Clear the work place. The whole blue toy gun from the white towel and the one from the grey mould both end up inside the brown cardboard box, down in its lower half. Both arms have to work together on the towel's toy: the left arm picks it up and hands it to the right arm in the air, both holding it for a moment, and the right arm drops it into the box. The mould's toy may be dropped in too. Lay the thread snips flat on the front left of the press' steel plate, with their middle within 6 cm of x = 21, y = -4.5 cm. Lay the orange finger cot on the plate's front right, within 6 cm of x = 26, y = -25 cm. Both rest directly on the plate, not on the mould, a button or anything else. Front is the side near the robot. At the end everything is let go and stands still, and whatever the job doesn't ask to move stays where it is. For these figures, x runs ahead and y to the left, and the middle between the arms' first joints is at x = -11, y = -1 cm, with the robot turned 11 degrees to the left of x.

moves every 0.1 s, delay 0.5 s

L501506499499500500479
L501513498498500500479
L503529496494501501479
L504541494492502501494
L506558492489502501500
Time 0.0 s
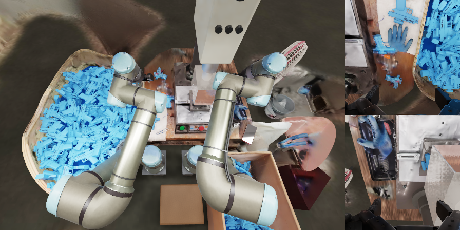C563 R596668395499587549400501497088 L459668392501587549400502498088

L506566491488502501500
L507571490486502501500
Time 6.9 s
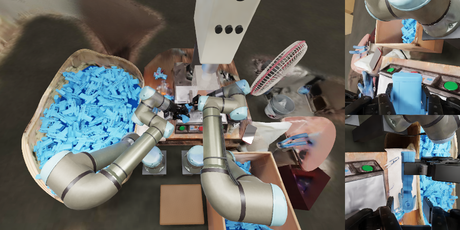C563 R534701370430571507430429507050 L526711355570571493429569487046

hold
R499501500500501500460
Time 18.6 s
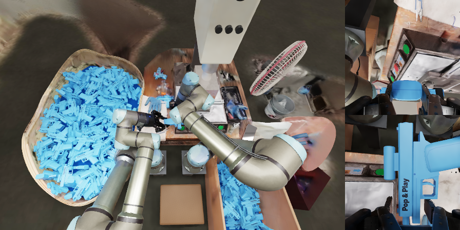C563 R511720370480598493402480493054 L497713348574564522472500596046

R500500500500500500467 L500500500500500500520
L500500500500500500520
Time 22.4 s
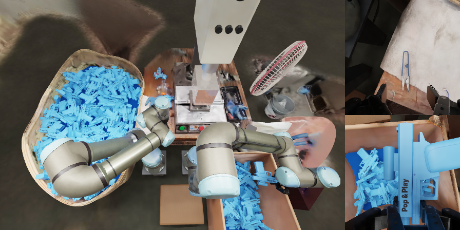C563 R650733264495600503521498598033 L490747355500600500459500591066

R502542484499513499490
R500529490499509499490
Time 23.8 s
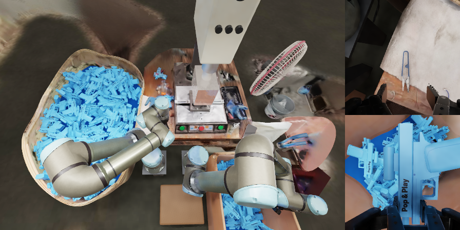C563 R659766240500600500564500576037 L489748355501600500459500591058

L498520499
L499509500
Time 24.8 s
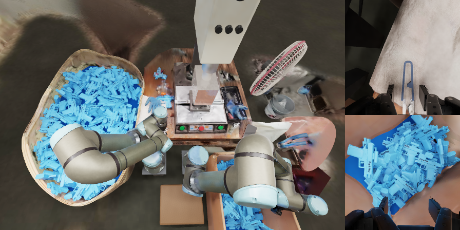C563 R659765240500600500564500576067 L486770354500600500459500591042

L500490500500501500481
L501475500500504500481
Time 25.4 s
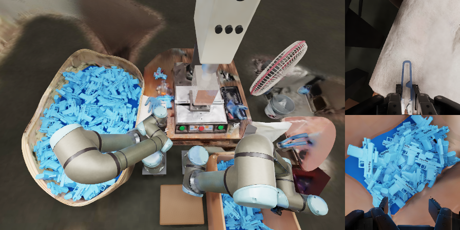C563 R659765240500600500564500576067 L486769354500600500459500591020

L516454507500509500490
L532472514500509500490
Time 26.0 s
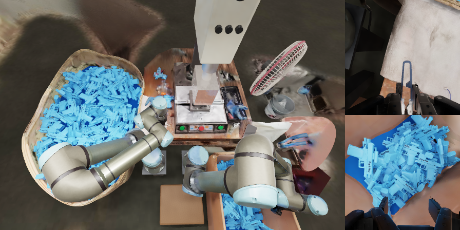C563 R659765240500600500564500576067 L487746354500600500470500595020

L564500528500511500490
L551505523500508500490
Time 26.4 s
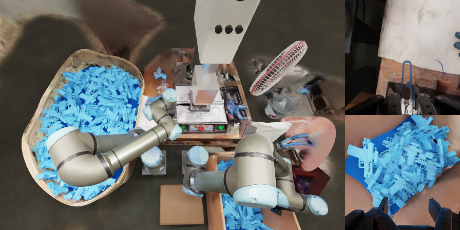C563 R659765240500600500564500576067 L503738362500600500483500599020

L515525506
L505524502
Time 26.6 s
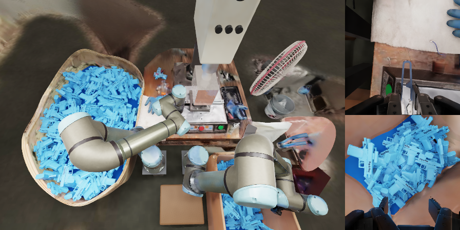C563 R659765240500600500564500576067 L515738368500600500490500599020

L502518501
L500509500
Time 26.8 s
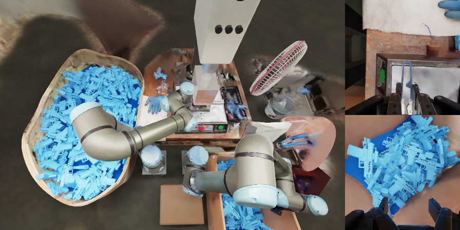C563 R659765240500600500564500576067 L524739372500600500495500600020

L500505500
hold
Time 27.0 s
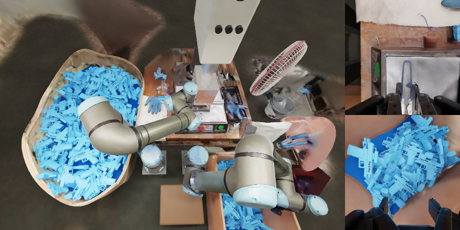C563 R659765240500600500564500576067 L528742374500600500498500600020

hold
hold
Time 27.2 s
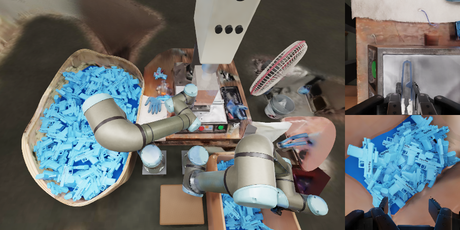C563 R659765240500600500564500576067 L529746375500600500498500600020

L500500500500500500536
L500499500500500500536
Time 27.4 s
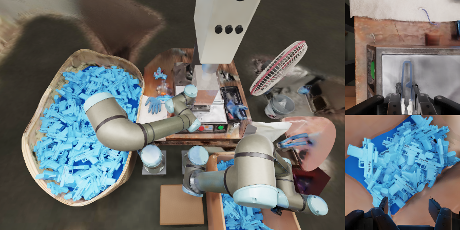C563 R659765240500600500564500576067 L529748375500600500498500600020

L500494500500500500535
L500488500500500500526
L499476502500499500513
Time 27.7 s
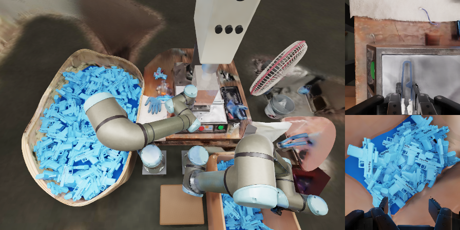C563 R659765240500600500564500576067 L529748375500600500498500600020

L498468503500498500500
L490469510501492499500
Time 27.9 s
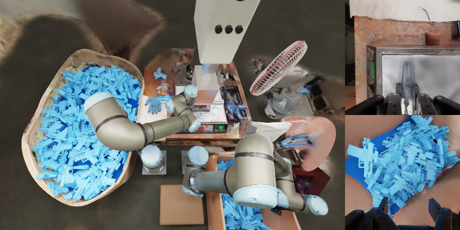C563 R659765240500600500564500576067 L529748375500600500498500600020

L482476515502487498500
L467487527503477497500
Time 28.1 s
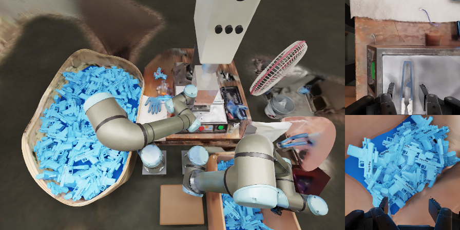C563 R659765240500600500564500576067 L528748375500600500498500600041

L459492534503471497500
L452497543504465496500
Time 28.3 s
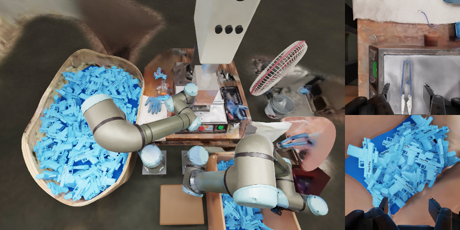C563 R659765240500600500564500576067 L528744375500600500498500600055

L450498545504463496500
L453500550504462496500
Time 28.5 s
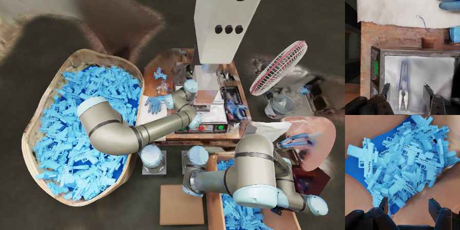C563 R659765240500600500564500576067 L526737376501600500492500600055

L457502551504461496500
L465507556504462496500
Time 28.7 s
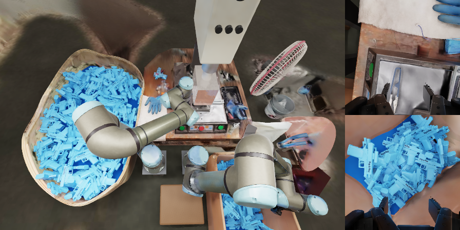C563 R659765240500600500564500576067 L520735381502600502478498598055

L469510558504461495500
L476514563504462495500
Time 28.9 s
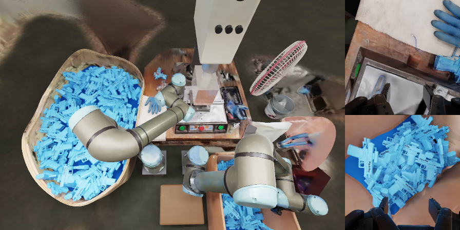C563 R659765240500600500564500576067 L513735386503600504463497593055

L480515564504462496500
L486516559503466497500
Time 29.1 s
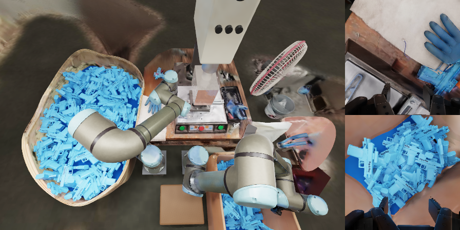C563 R659765240500600500564500576067 L502735397504600509437496577055

L488514552503470497500
L492510536502479497500
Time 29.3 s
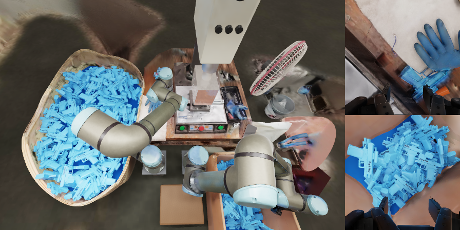C563 R659765240500600500564500576067 L496736407504599513420496560055

L494506524502486498500
L497503511501494499500
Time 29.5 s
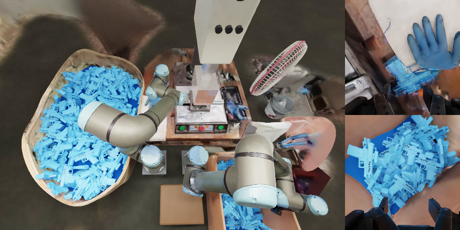C563 R659765240500600500564500576067 L491739418504599516408497538055

L499501505
hold
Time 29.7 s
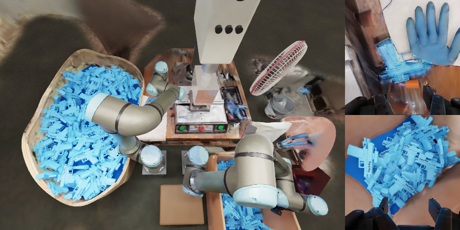C563 R659765240500600500564500576067 L488741428502598519402498518055

hold
hold
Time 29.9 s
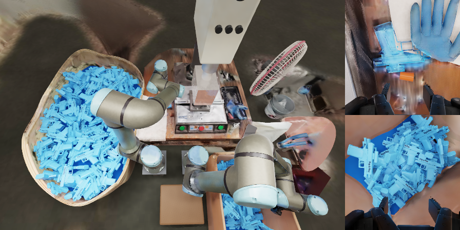C563 R659765240500600500564500576067 L486743435501598520400500505055

L500505501
L500511502
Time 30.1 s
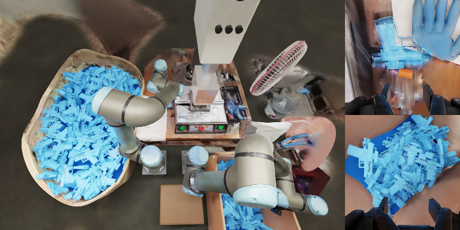C563 R659765240500600500564500576067 L486744436500598521400500502055

L500526505
L500536507
L500546508
L500548509
L500540507
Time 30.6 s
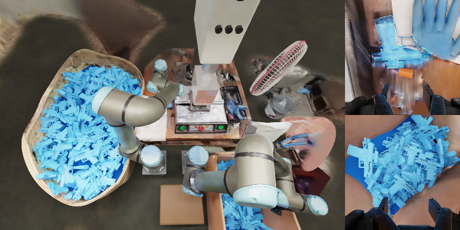C563 R659765240500600500564500576067 L486745437501598521400500502055

L500530505
L500518503
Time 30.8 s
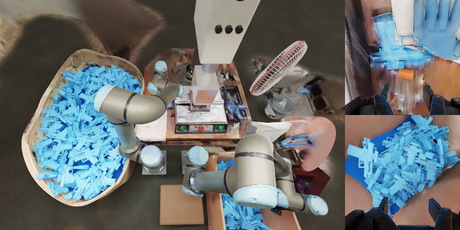C563 R659765240500600500564500576067 L486749438501598521400500502055

L500515502
L500507501
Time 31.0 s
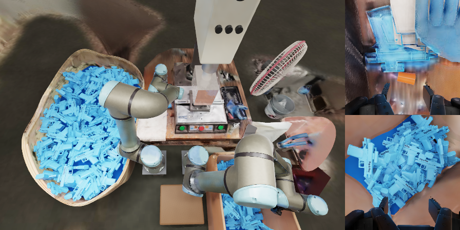C563 R659765240500600500564500576067 L486755439500598521400500502055

L500503500
hold
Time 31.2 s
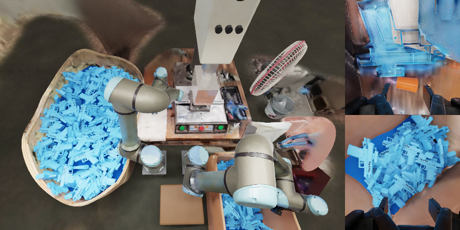C563 R659765240500600500564500576067 L486764441500598521400500502055

hold
L500501500499500500460
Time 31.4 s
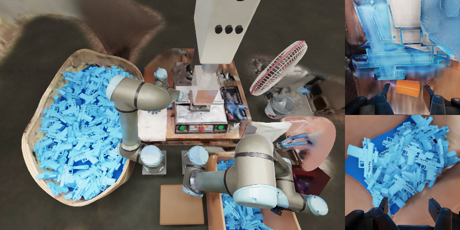C563 R659765240500600500564500576067 L486768442500598521400500502055

L500502500499500500460
L500502500500500500460
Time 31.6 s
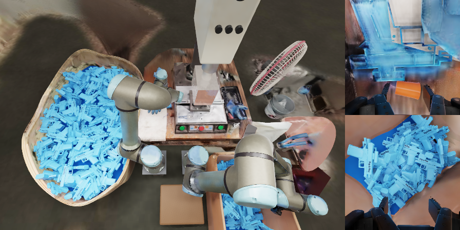C563 R659765240500600500564500576067 L486769442500598521400500502055

L500501500500500500462
L500501500500500500465
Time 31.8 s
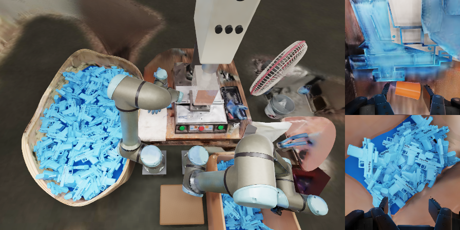C563 R659765240500600500564500576067 L486769442500598521400500502055

L500500500500500500465
L500500500500500500465
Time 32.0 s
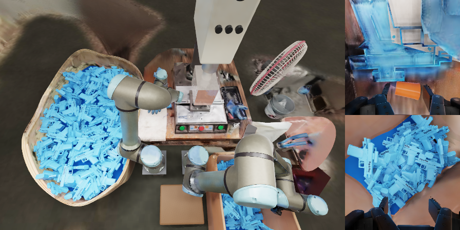C563 R659765240500600500564500576067 L486769442500598521400500502054

hold
hold
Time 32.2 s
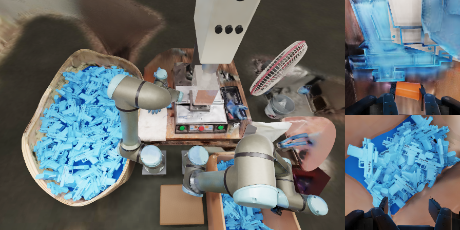C563 R659765240500600500564500576067 L486769442501598521400500502036

hold
hold
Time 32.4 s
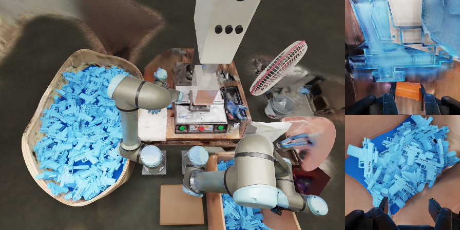C563 R659765240500600500564500576067 L486769442500598521400500502036

L500493500
L500487501
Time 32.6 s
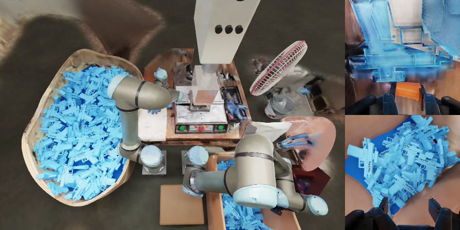C563 R659765240500600500564500576067 L486769442501598521400500502036

L500469500500502500468
L501456499501503500470
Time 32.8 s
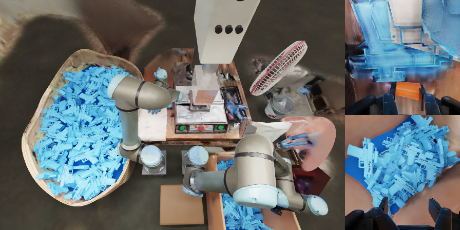C563 R659765240500600500564500576067 L486769442500598521400500502036

L501451488501503500470
L502457477500503500470
L504466457500504500490
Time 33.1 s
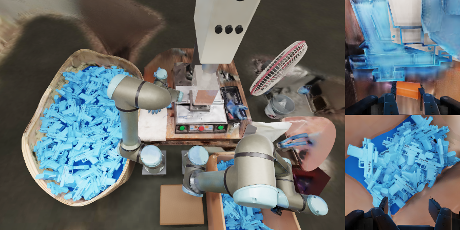C563 R659765240500600500564500576067 L486769442500598521400500501033

L505471444500504500490
L508475432501504500490
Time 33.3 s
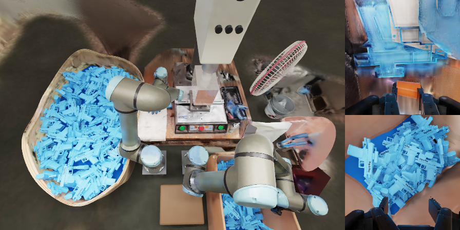C563 R659765240500600500564500576067 L486763442500598520400500503030

L509475430500504500490
L518478429500505500490
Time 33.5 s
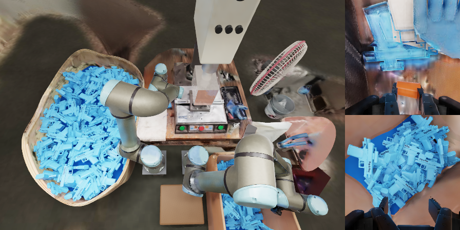C563 R659765240500600500564500576067 L486754439501598521400500504030

L525480431500505500490
L537485436501505500490
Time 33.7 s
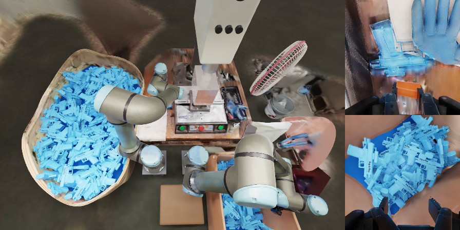C563 R659765240500600500564500576067 L487748431501598520400500507030

L543488439501504500490
L552492445500504500490
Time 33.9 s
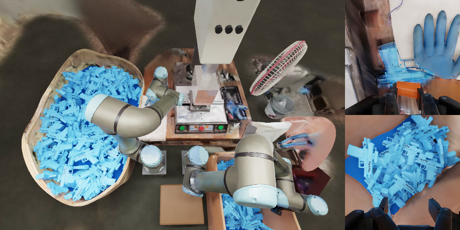C563 R659765240500600500564500576067 L488744419502598521400500509030

L555494448500504500490
L561497455500504500490
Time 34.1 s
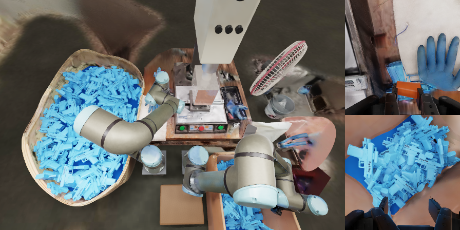C563 R659765240500600500564500576067 L492740406502598520401500512030

L564498459500505500490
L570499470500505500490
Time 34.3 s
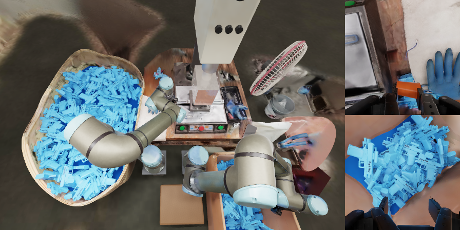C563 R659765240500600500564500576067 L499737395503598521401500515030

L573499478500505500490
L576501490500504500490
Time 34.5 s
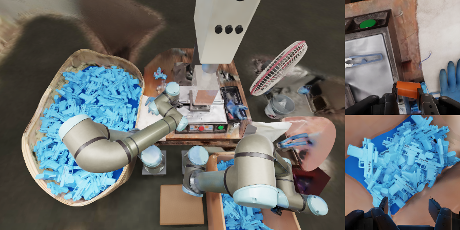C563 R659765240500600500564500576067 L509736385503598521402500518030

L576502497500504500490
L576503505500504500490
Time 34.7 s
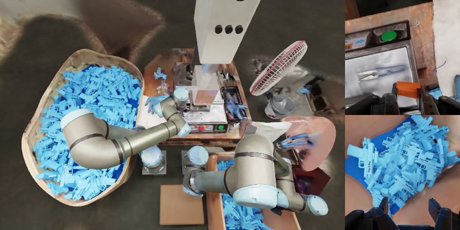C563 R659765240500600500564500576067 L520735378504598520402500520030

L576503508500504499490
L567508510500504499490
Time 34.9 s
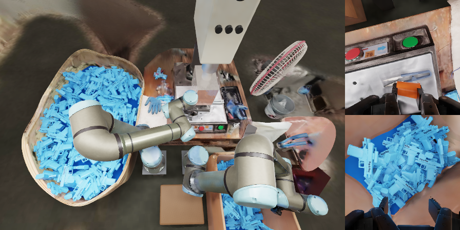C563 R659765240500600500564500576067 L533735373505598520403500524030

L558512509500503500490
L539521509
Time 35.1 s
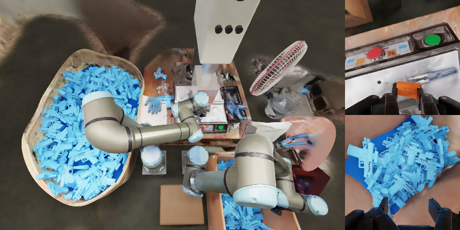C563 R659765240500600500564500576067 L547736372505598520403500526030

L529526509500501500490
L514524507
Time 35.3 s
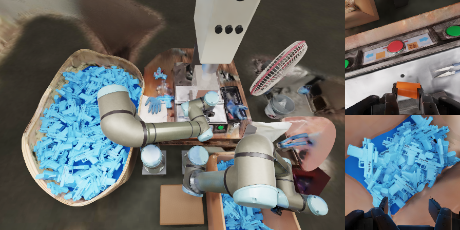C563 R659765240500600500564500576067 L561736373505598520404500528030

L509517505
L503507502
